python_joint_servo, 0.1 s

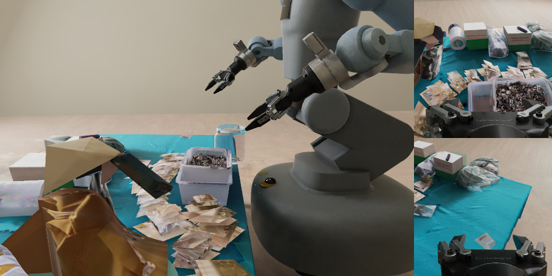R joints -109 69 71 131 16 -32 -41, 312 -344 197, 74 26 -62, 36 -93 4, 81. L joints 108 -80 -72 -135 -16 34 42, 294 329 199, 77 -23 -59, -25 -97 4, 104. Camera 458 1106 375, -9 -96 -26, -100 9 0
right.servo_j([-1.897, 1.209, 1.243, 2.281, 0.287, -0.550, -0.722])
right.gripper.move(0.081)
left.servo_j([1.891, -1.389, -1.253, -2.348, -0.277, 0.594, 0.731])
left.gripper.move(0.104)

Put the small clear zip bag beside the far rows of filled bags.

right.servo_j([-1.872, 1.052, 1.194, 2.178, 0.316, -0.521, -0.719])
right.gripper.move(0.080)
